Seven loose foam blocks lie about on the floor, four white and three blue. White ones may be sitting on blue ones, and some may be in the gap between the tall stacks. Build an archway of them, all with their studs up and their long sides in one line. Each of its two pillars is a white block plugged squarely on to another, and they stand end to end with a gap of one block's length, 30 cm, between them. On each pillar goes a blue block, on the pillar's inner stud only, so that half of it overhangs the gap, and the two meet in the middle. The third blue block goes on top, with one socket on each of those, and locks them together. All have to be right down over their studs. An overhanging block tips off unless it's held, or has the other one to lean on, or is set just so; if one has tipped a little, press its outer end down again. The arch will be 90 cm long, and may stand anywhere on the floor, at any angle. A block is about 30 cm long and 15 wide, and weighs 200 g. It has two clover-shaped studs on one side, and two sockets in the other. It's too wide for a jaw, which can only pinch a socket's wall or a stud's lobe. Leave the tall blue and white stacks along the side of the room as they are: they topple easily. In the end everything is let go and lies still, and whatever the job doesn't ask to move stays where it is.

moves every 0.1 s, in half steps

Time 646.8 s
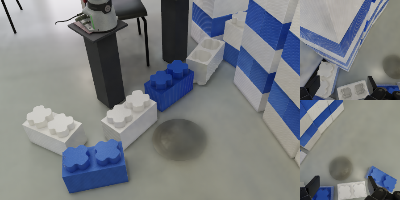C544 R477605530533587463427498432088e386561651 L607607656532588465426500433088e492561753

R502516499502498504500 L487506496502498499472
R503532496504496507500 L475512490506498499472
R504574494511492517500 L441532476513494500475
R507606487515488526500 L413546466521490501485
R508646485521480537500 L380574449527488509495
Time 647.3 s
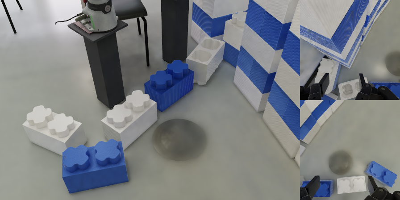C544 R477616531527591469429497430088e389556646 L601612652533590472427505431059e491561752

R512672478524476542500 L363596437531488516500
R512692478523472545500 L366620431528494528500
R512700478521472545500 L378638427527498540500
R506704481520470544500 L396656427524502551500
R504704487517470543500 L409668427520506557500
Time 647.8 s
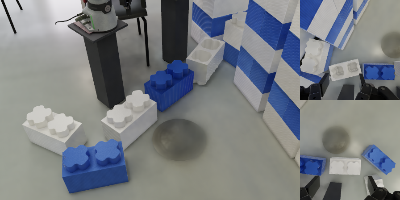C544 R477650529505599485441491420088e406539625 L578634642517598487427504432059e498553746

R502702490515468539500 L423676432511506557500
R501702493515468537500 L431684434507506557500
R500700496514468536500 L439690450501506555500
R501700493514468536500 L445694463499504550500
R500700491513470534500 L454696476499502543500
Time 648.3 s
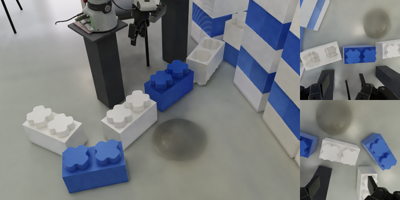C544 R474685532484598493461487409088e433535595 L566667633483598489428480434059e523536722

R499702489512472532500 L462696488500500536500
R499706489513474529500 L470696499504498525500
R498710492512474528500 L479696508506496517500
R498712492512474528500 L490696516512496510500
R495714491511474526500 L497698521515494503500
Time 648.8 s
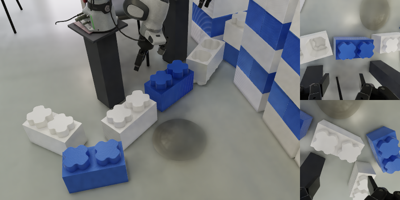C544 R472720534466594497480490402088e460552566 L560700637469594489434470431059e546538688

R493716490511474526500 L503702532521492496500
R489716488509472527500 L503704541523492493500
R487718487509472527500 L505704554526492489500
R486718485507470528500 L509702563526492489500
R478710482506472526500 L520700571526490489500
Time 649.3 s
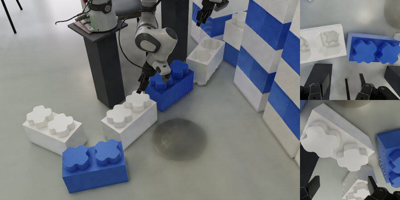C544 R469756536452588500497498400088e481586552 L560732648474597502437485424059e562561656

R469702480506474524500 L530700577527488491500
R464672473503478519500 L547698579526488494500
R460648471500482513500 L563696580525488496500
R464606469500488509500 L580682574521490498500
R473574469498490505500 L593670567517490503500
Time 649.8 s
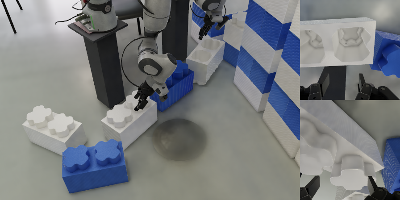C544 R461784537444583498505501400088e487615550 L569763664476596515442498418059e576593643

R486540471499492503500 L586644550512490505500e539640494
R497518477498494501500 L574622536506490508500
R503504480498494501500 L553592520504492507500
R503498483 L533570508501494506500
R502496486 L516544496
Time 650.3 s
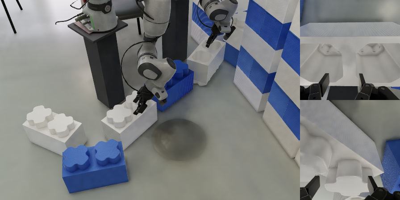C544 R461788535444583497506500400088e487620550 L581782672472594519446501416059e581612642

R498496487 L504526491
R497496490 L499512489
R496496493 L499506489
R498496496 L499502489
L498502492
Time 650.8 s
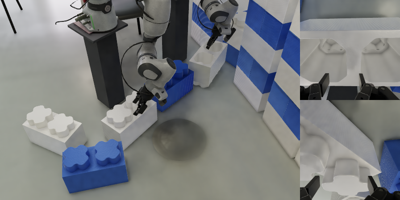C544 R460788533444582496508500400088e487620550 L581784672471594519446500416059e581615642

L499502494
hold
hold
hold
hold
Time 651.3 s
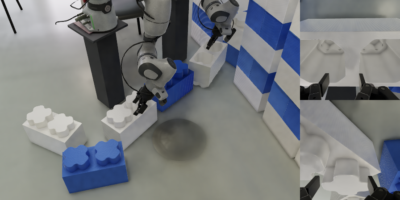C544 R460788533443582495509500400088e487620551 L581784671470594518447499415059e581615642

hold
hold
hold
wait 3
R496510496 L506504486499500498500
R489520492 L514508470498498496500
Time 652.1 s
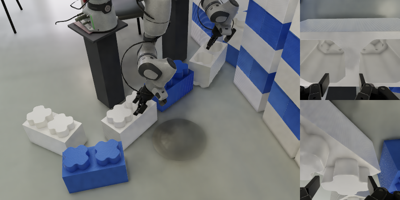C544 R460788533443582495509500400088e487621551 L581784670471594518447500415059e581615642

R480536492 L515520463494498492500
R470554495 L511532461493498490500
R463568498 L502546477495496491500
R461576502 L497558490495498491500
R466572504 L492564502496498493500
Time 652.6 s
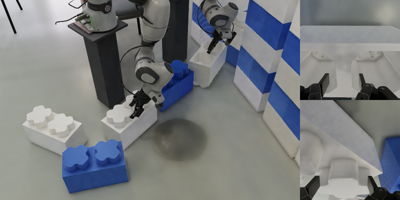C544 R454793532441581494509500400088e487626551 L581789665473595516448500415059e580619642

R474566506501500493500 L491568509497500495500
R487550505501500493500 L492560511
R495536503501502493500 L494552510497500495500
R503526501501502493500 L498536505497500495500
R505522502501502493500 L500520500497500495500
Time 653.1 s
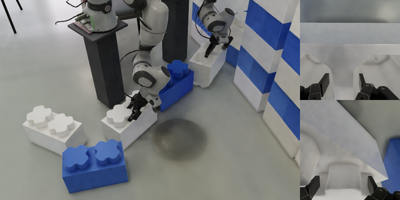C544 R451798532441581494509500400088e485632551 L579798668473595516448500415059e581628644

R504520503501502493500 L504510496497500495500
R502520504501502493500 L506502495496500496500e522504516
R500518504 L506500495496500496500e522502516
R499512503 L504500496
R501508502 L504500498
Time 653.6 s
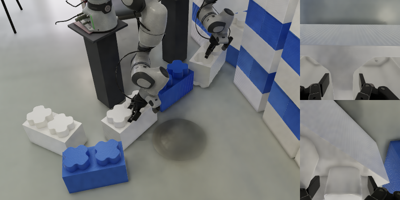C544 R451800532443582495509500400088e484633550 L579799667475596515448500414059e582630645

R503504501
R504504503
R504504503
R504502503
R504502503
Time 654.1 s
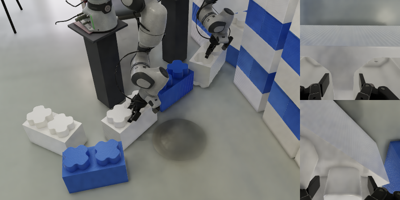C544 R451800532444583495509500400088e484633550 L579799667475596514448499414059e584630646

R504502503
R504502503
R504502503
R504502503
R504502503
R504502503500500500460 L500500500502500499460
R504502503500500500460 L500500500502500499460
R504502503500500500460 L500500500502500499460
R503502501500500500460 L501500502502500499460
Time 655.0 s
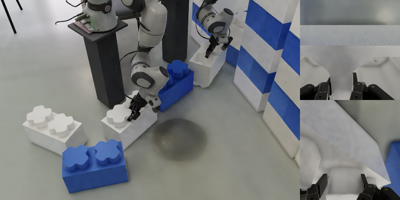C544 R452800533444583495509500400060e484633550 L579799667475596514448499415032e583630646

R502498495500500500460 L504500503502500499464
R498502501500502500460 L504500503502498499471
R496502502500502500460 L504500503500498500473
R496502502500502500460 L504500503500498500474
R496502502500502500460 L502500504500498500474
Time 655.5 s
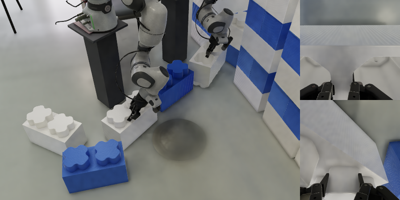C544 R452800532444583495509500400054e484632550 L579799667476596515448500415026e583630645

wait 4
R496486502 L500488500
R496470502 L499478498
R492442502501508502490 L499458498
R487414500501514502490 L499438498
R461408493501530502490 L496430497
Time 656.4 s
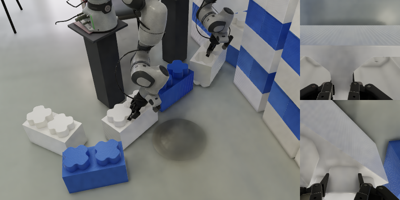C544 R452798532445583496506499400054e483630548 L580797668476596515449501414026e583628645

R435408486504542503490 L495428494
R401424478504562503490 L492440493
R378440477506574504490 L489454492497506504490
R377456484508574503490 L489464492497506504490
R390466491510566502490 L487472493497506504490
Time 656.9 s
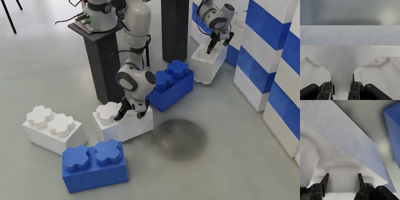C544 R436792526447584514469496405054e470624537 L581792668477596515450502413026e584623645

R424482500512546501490 L487474493497506504490
R455496505513530503490 L489476492497506504490
R480510510511514504490 L491478491497504504490
R496524513511506504490 L494482492
R498528514509500504490 L496488496
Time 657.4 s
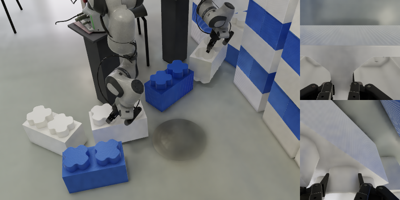C544 R429796525452585523453497412054e458627530 L580789667476596515448501414026e584620645

R493528513510500506490 L497496499
R488512508510498506490
R487498505510500506490 L501506502
R486496507509500504490 L500506500
R486494507507500505490 L500506500
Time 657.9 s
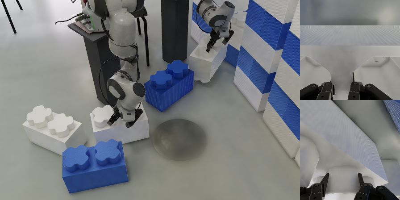C544 R430799526452584524453498412054e458631531 L580788667476596515448500415026e584619645

R484494508507500505490 L499506498
R485494510507500505490 L499506498
R485494510507500505490 L497506499
R487494509506500504490 L499506498
R490494507 L500506500
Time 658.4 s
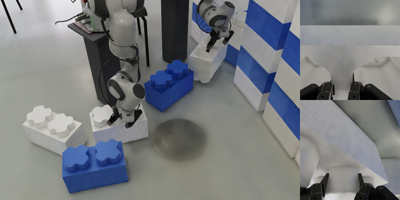C544 R429799527451583526453499412054e458631531 L579788667475596515448500415026e585619645

R495494503 L500506500
R496492500 L502506499
R497492499 L502506499
R499494498 L502504499
R501494497
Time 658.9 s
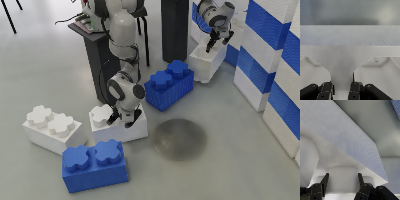C544 R428799527450582527453500412054e458632531 L579789667475596515448499415026e585620645

R501494497
R503494496
R503494496
R503494496
R503494496
R504494498
R502494499
R503496501
R501496502
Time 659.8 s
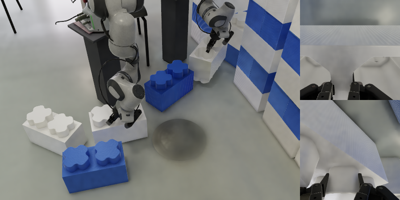C544 R428799526450582527453500412054e458631531 L579789667475596515448499414026e585620645

R502498504
hold
hold
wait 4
R502504499
R502506499
